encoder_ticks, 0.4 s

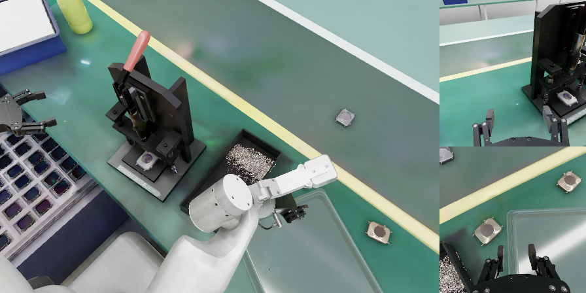R joints 3 -8 -13 -100 33 46 -60, 489 -190 62, 62 -31 -72, -45 -89 0, 35. L joints 63 10 -33 -126 -28 -6 -38, 259 313 164, 92 -29 -25, -30 -95 1, 71. Camera 234 -197 697, 34 30 -89, 66 -75 0
2085,1953,1904,912,2427,2569,1363,35,2765,2165,1670,620,1734,1976,1620,71

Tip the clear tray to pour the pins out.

2082,1964,1898,934,2425,2543,1376,34,2765,2165,1670,620,1734,1976,1620,71
